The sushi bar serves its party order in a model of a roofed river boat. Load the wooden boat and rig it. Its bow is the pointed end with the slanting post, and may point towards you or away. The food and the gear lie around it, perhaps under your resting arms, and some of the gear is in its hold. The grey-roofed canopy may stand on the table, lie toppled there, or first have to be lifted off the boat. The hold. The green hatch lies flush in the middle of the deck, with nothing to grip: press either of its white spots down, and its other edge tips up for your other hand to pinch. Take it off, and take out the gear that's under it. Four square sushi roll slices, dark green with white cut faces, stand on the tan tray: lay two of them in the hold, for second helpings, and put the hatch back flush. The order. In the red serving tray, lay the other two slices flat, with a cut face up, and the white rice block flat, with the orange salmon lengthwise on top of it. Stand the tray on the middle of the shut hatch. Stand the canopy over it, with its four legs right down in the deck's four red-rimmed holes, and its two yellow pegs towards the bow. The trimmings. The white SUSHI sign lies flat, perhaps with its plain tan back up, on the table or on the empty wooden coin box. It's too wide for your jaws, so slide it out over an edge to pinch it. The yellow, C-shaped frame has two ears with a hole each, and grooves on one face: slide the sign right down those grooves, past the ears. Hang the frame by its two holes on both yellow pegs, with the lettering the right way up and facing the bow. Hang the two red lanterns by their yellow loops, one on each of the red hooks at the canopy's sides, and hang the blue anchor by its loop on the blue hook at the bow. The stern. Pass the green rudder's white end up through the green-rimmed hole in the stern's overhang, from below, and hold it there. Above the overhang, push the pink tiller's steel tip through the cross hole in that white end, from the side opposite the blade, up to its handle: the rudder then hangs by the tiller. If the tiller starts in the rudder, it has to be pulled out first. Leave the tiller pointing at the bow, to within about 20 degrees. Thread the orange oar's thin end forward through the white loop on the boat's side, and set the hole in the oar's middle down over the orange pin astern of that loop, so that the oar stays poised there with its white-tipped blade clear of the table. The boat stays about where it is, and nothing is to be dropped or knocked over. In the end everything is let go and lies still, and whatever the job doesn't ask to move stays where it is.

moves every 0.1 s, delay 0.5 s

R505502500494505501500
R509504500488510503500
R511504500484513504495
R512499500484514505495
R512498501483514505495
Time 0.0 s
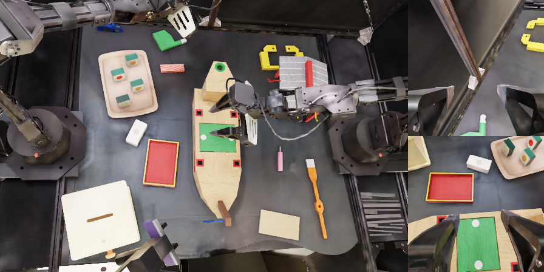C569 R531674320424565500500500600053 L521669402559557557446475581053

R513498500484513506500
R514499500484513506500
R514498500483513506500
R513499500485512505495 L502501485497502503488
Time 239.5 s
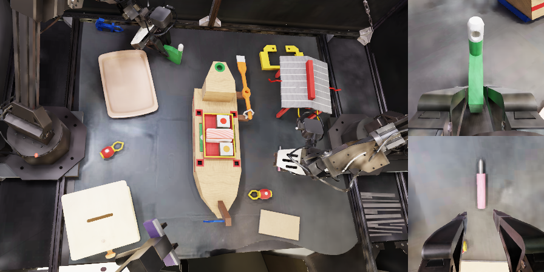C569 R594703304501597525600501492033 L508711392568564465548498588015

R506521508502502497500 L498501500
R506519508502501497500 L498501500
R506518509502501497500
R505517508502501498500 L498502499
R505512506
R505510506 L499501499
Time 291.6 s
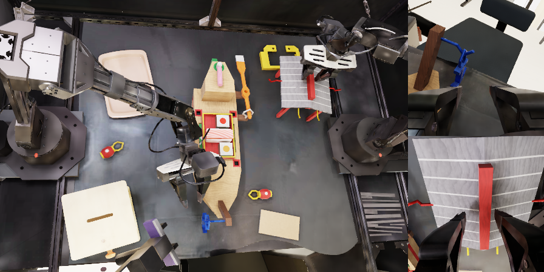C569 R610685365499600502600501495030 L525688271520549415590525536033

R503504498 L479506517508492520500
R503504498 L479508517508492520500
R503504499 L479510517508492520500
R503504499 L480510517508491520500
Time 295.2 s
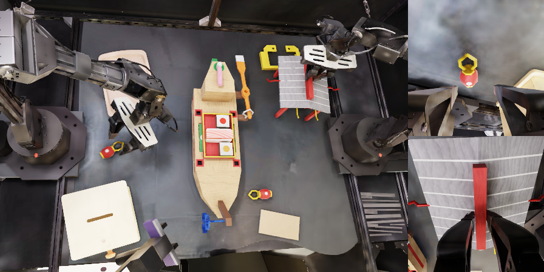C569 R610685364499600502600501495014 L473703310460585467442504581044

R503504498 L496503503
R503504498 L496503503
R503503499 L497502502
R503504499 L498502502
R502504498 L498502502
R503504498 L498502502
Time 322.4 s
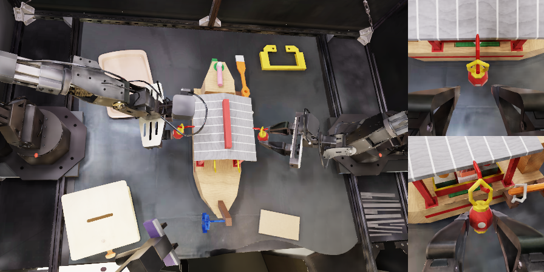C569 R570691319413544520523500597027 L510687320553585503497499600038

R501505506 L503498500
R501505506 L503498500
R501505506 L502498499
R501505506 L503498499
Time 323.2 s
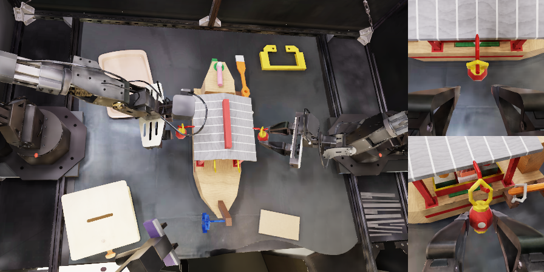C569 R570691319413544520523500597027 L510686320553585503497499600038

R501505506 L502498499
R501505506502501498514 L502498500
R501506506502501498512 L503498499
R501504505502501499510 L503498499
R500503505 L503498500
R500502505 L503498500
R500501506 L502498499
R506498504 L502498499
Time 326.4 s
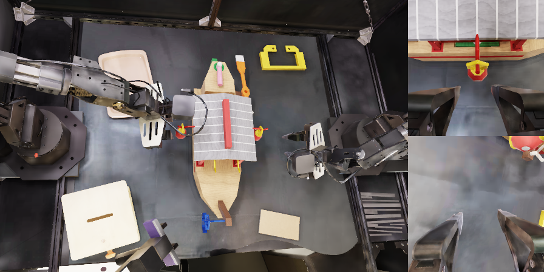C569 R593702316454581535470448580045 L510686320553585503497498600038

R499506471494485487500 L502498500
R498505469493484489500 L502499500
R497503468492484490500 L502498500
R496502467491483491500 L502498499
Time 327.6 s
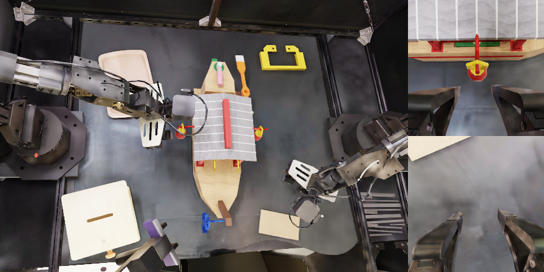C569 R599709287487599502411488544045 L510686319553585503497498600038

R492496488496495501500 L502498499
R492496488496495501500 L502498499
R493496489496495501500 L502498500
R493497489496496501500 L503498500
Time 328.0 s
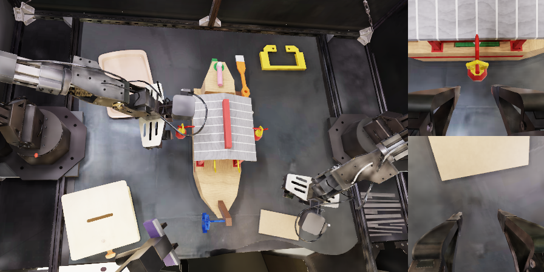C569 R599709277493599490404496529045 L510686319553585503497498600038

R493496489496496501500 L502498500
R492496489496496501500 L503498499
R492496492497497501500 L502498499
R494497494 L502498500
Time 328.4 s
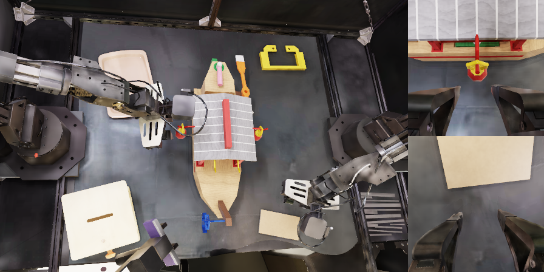C569 R599708274495599485403498523045 L510686319553585503497498600038

R494497497 L502498500
R495498498 L502499500
R495498498 L502498500
R494498498 L502499500
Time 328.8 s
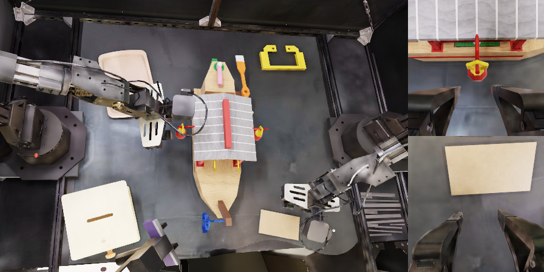C569 R598708271496598481402499518045 L510686319553585503497498600038

R494497498 L503498499
R494497498 L502498499
R494497498 L502498500
R495497498 L502498499
R494498498 L502498500
R494498499 L502498500
R495498498 L503498499
R494498499 L502498500
R494506500 L502498500
R494512501499501500500 L502498500
R495516503 L502498500
R497516504 L502498500
R496514504 L502498499
R495512504499501500500 L502499500
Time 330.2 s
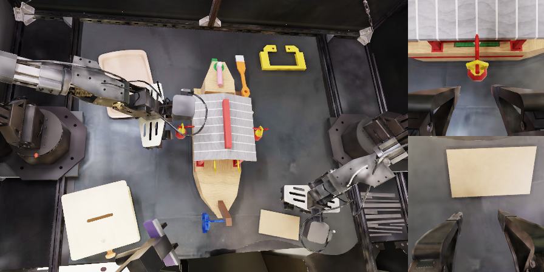C569 R598708270496598480401499517045 L510686319553585503497498600038

R494509504 L502499500
R496508505
R496508505 L502499500
R497508505
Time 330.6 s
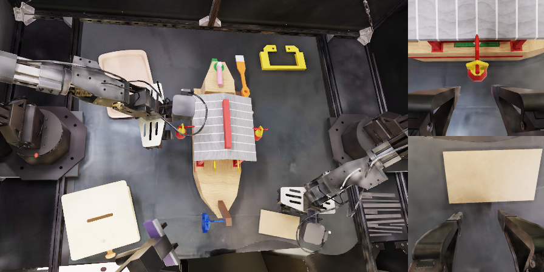C569 R598713269496598480401500516045 L510686319553585503497498600038

R498505505
R498505505 L501498500
R498504505 L502499500
R499504504 L502499500
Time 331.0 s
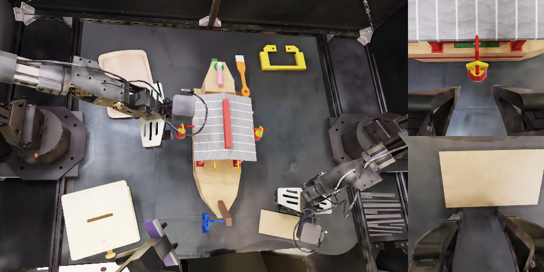C569 R597716269496598479401500516045 L510686319553585503497498600038

R498503504 L501498500
R498503504
R498503503
R499503504
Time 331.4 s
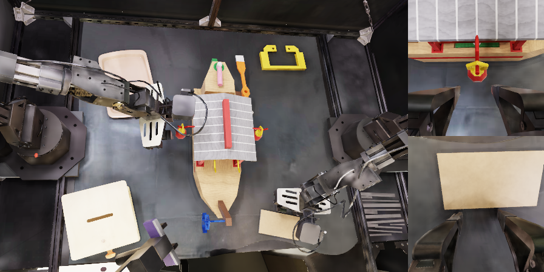C569 R597716269496598478401499516045 L510686319553585503497498600038

R498503504
R498503504
R499503504
R498503504
R498503504
R498503504
R498503504
R499503504
R498504504
R499503497501504500500
R499503491501506500500
R498503485501511500500
R498503482500516499500
R497503480500518500500
R496503480500518500500
R496502486500511500500
R495502488500510500500
R495503489500511500500
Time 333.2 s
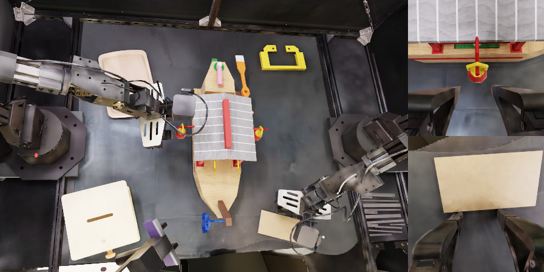C569 R596716267494598480403499525045 L510686319554584503497498600038

R495503488500511500500
R496503492500507500500
R495503492500506500500
R495502492500507500500
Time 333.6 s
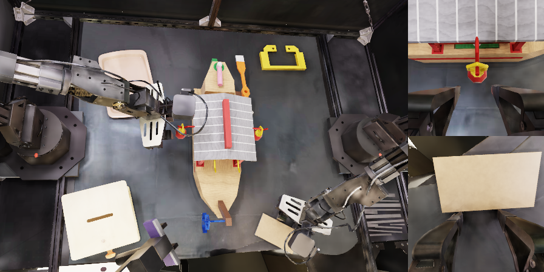C569 R596716261489598481411499546045 L510686319554584503497498600038

R495502491500508500500
R495503492500508500500
R496503492500506499500
R497503495501503499500
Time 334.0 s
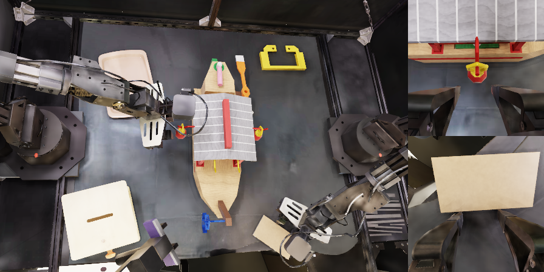C569 R595716258487598483418499557045 L510686319554584503497498600038

R497503498
R499503499
R498503499
R498503499
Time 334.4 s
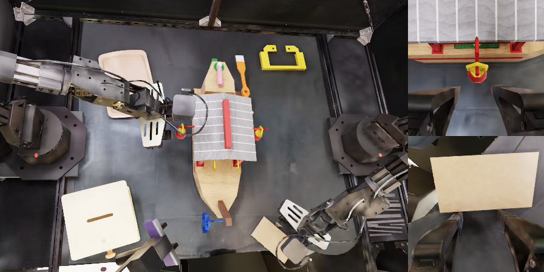C569 R593716255485598484424499565045 L510686319554584503498498600038

R498503499
R498502498
R499504499
R498503499
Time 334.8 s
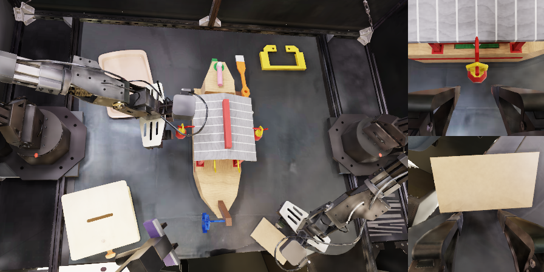C569 R593716255485598485425499566045 L510686319554584503498498600038

R498503499
R499503499
R498503499
R498503499
R500489501
R502475503
R504470497505501505500
R500468487509503510500
R498476479513501514500
R497483476514500516500
R496490476515500517495
R495493477516501516495
R495493476516501516493
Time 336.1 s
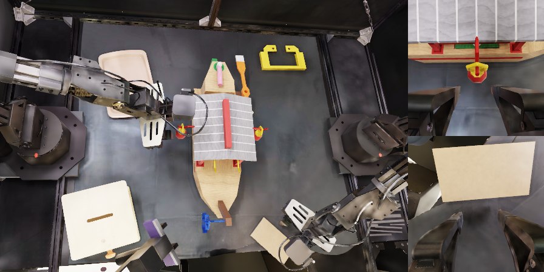C569 R595712256486598489426498567045 L510686319554584503498498600038

R495494477516502516495
R496494477517502516494
R496493476516502515500
R496493477516502515494
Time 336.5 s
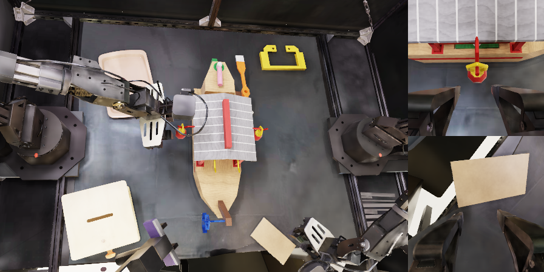C569 R597708249468594508430471566043 L510686319554584503498498600038

R496493478516503515500
R496495481516503516495
R496497484516504516500
R496499489515503516500
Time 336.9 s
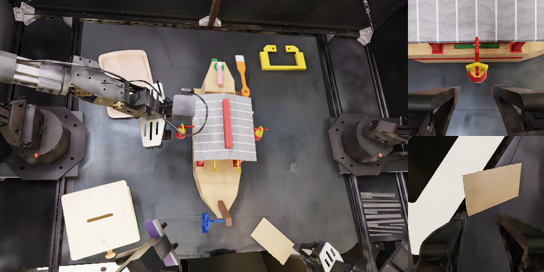C569 R598708242452584527439446558035 L510686319554584503498498600038

R496500492515503517500
R495502495515503517500
R495504497515503517500
R495500498509502511500
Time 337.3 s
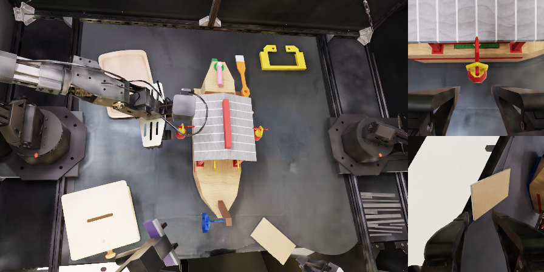C569 R599708235440567544451426545029 L510686319554584503498498600038

R494498497507502510500
R494498497507502511500
R495500498508503511500
R496496496504502508500
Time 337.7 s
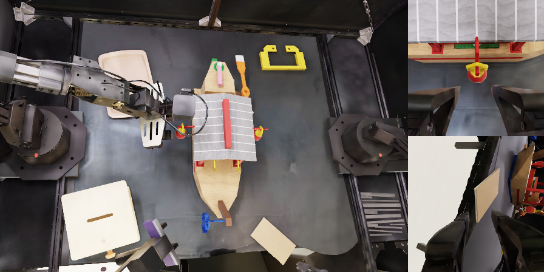C569 R599711234431544557467410529029 L510686319554584503498498600038

R496496497504501508500
R495497497505501509500
R496499498507502510500
R497498497506502509500
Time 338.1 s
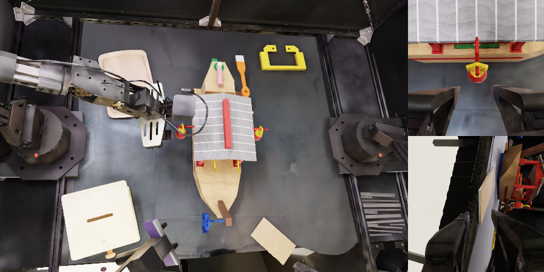C569 R599714234428529563477404518029 L510686319554584503498498600038

R501500497505500506500
R504498496503498503500
R504498496502498502500
R505499495502497502500
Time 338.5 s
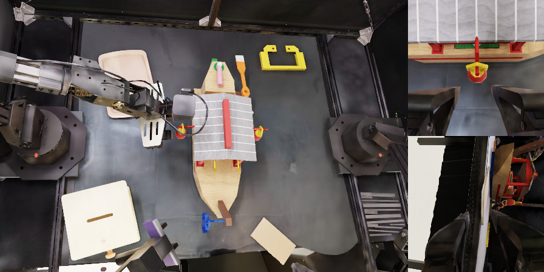C569 R598715234427518566486402511029 L510686319554584503498498600038

R505499495501497502500
R505499495501497501500
R505498495501497502500
R505498496502497502500
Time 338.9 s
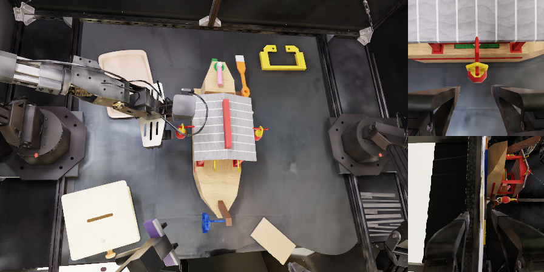C569 R596715235429512569491401508029 L510686319554584503498498600038

R505498495501497502500
R505499495501497502500
R505498496501498502500
R506498496501497502500
R506498495501497502500
R505498495501497502500
R505498495501497502500
R506498496501497502500
R505498495501497502500
R502498502505497505500
R499498507509496509500
R499499509510496509500
R500499507508496506500
R500494505504497505500
R499495507503499503500
R500500500500500500500
R500500500500500500500
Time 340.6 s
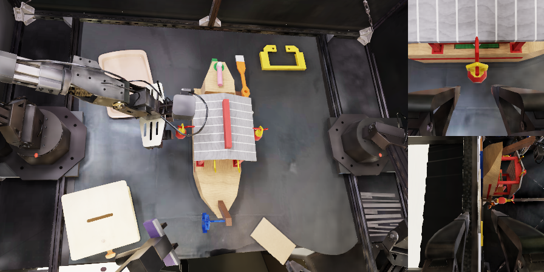C569 R594715236427505568496400504029 L510686319554584503498498600038

hold
hold
R500497501
R500498501
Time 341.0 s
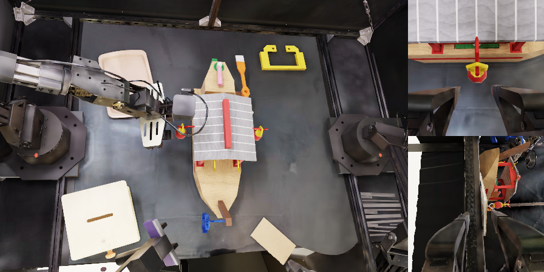C569 R594717236423500564499400499028 L510686319554584503498498600038

R500493501500503501500
R500488501499505502500
R499486502498506503500
R497483502498506503500
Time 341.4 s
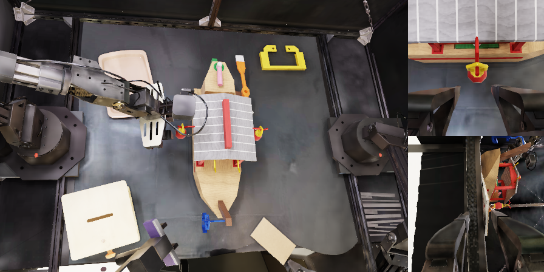C569 R594717236423500564499400499028 L510686319554584503498498600038

R497486505499505502500
R495488508500504502500
R495488507500503502500
R495489508499503502500
R493488510499503502500
R493488510499504501500
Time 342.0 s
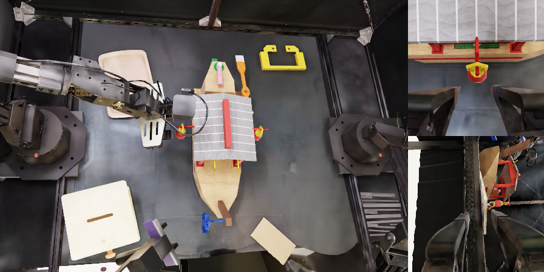C569 R594717236425500566499400499028 L510686319554584503498498600038

R494488510500505501500
R494489509500505501500
R495490508500505500500
R495490508499505501500
R495489509499505501500
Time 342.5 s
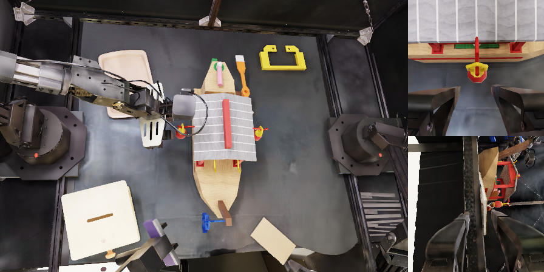C569 R594716236424499565500400499028 L511686319554584503498498600038

R495490508500505500500
R495490508500505500500
R496490508500505501500
R495489508499505501500
R496490508500505501500
R495489508499505501500
R495489508499505501500
R495489508500505501500
R495490508500505500500
R495490508500505501500
R495489508499505501500
R495489508499505501500
R495490508500505501500
R496489508500505501500
R495489508499505501500
R495490508500505501500
R495490508500505501500
R495489508500505500500
R495490509500505500500
R495490508499505501500
R495489508499505501500
R495489509499505501500
R493490511499505501500
R493490512500505501500
R491489514500505500500
R491489514500506500500
R492489514500506501500
R492489513499506501500
R492489514500507501500
R493489514500507500500
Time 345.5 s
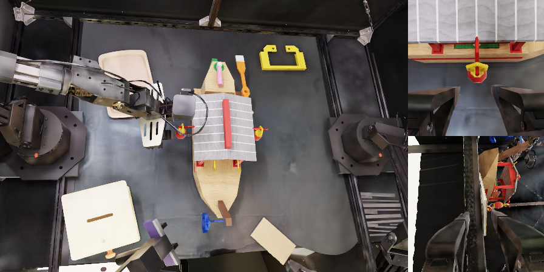C569 R594716236423500564500400500028 L511686319554584503498498600038

R492489513500507501500
R492489513500507501500
R493489514500507501500
R493490514500507500500
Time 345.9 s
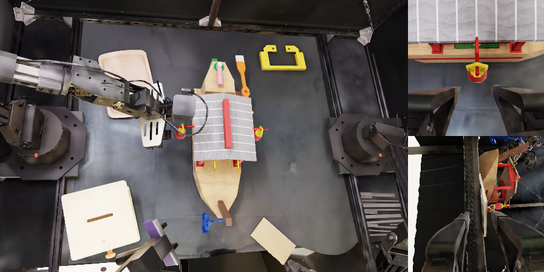C569 R594716236423500563500400500028 L511686319554584503498498600038

R493489514500507501500
R492489513500507501500
R493489513500507501500
R492489513500507501500
R492490514500507500500
R493489514500507500500
R492490513500507501500
R493489514500507501500
R492489513500507501500
R492489513500507500500
R493490513500507500500
R493489513500506501500
R493490513500506501500
R492489513500507500500
R493490513500507500500
R493489514500507501500
R492490513500507501500
R494489509500507501500
R496489505500507500500
R496489506500507501500
R495490503500506501500
R494491500500505501500
R493491500499504501500
R491492500499503502500
R487492500498502502500
R486491500498502502500
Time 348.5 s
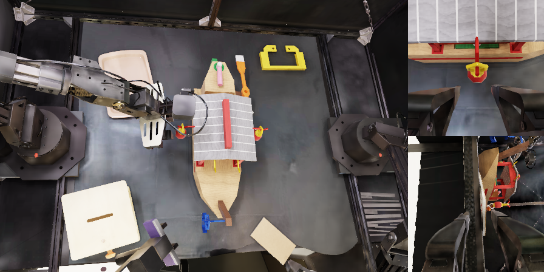C569 R594716236424500565499400499028 L511686319554584503498498600038

R487491503498502502500
R488492505498502502500
R490492503498501502500
R491491504499502502500
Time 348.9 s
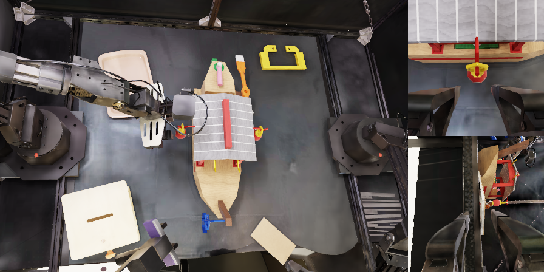C569 R594716236426500567499400498028 L511686319554584503498498600038

R492491503499502503500
R492490503498502503500
R492491503498502503500
R493491503499502502500
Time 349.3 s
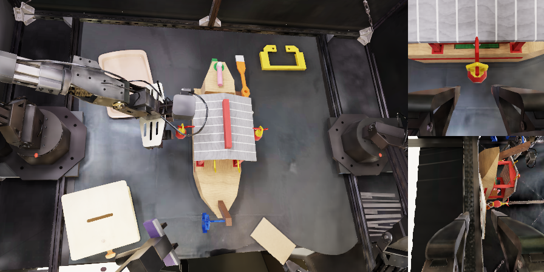C569 R592716236426500567498400498028 L511686319554584503498498600038

R492491503498502502500
R492491503499502502500
R492491503499502502500
R493491503499502502500
R492490503498502503500
R493491503499502502500
R492491503498502503500
R492491503499502502500
R492491503499502502500
R492491503499502502500
R490490503498502502500
R489489504499502502500
R488488504499502502500
R487488504499502502500
R486487504499502502500
R485487504498502502500
R487487505498503502500
R489488504498503502500
R490487504498503502500
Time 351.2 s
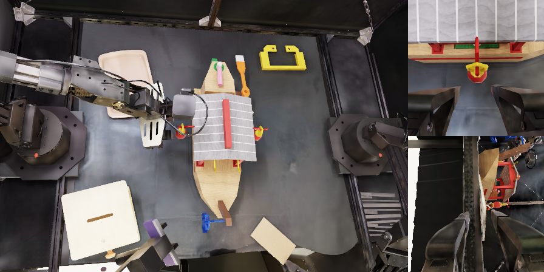C569 R592716236425500567498400498028 L511686319554584503498498600038

R489487505498503502500
R489487505498503502500
R489487504498503502500
R489486504498503502500
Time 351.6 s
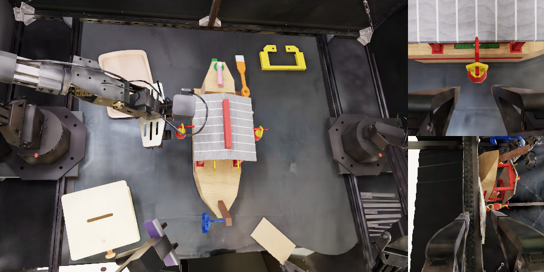C569 R591716236425499566498400498028 L511686319554584503498498600038

R489487504498502502500
R490487504498503502500
R490487504498503502500
R490487504498503503500
R490486505498503502500
R490487505498503502500
R490487505498503502500
R489485504498503502500
R489484504498503503500
R489483503498503503500
R489482502498503502500
R489482502498503502500
R489483503497503503500
R489483503497503503500
R490484503497503503500
R490484503497503503500
R490483503497503503500
R490483503496503503500
R490484503497503503500
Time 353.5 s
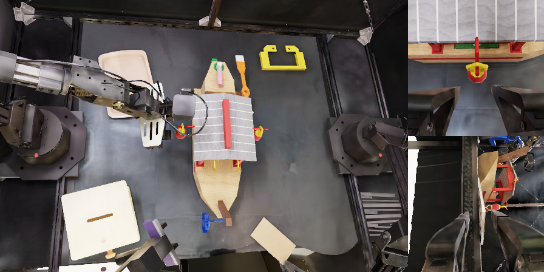C569 R591716236425499566498400496028 L511686319554584503497498600038

R490484502497503503500
R489483503496503503500
R490484503497503503500
R490484502496503503500
R489484503496503503500
R490482503496503503500
R490481504497503503500
R490481504497503503500
R490482503497503503500
R490482504497503503472
R490483503497503502472
R490482503497503502484
R490484503497503502500
R491484503497503502500
R490484503497503502500
R491484503497503502497
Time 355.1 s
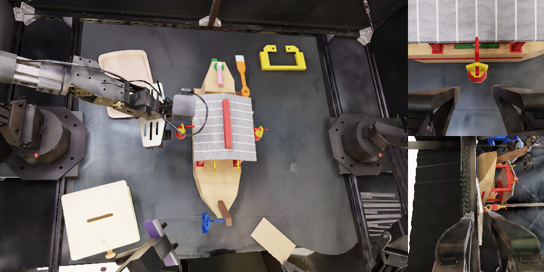C569 R590715236425499566499400496009 L510686319554584503497498600038

R491484503497503502497
R491484503497503502497
R491485503497503502497
R490484503497503502497
R491485503497503502497
R491484503497503503497
R491484503497503502497
R491484502497503502497
R490484504497503502497
R491484503497503502497
R491484502497503503497
R491485503497503502497
R491484503497503502497
R491485503497503502497
R489472505497503502497
R487449507497502502497
R487440510497502502497
R488454508496502503497
R491472505497501503497
R493482503498501503497
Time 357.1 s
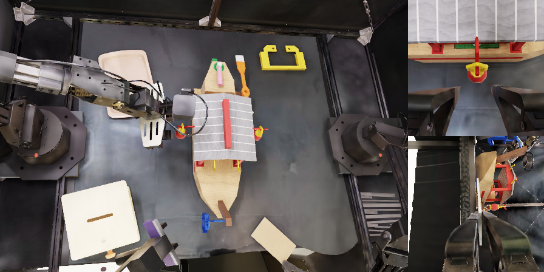C569 R590715236425499566498400496003 L510686319554584503497498600038

R493483501497501503497
R493484501497501502497
R493484501497501502497
R494484501497501502497
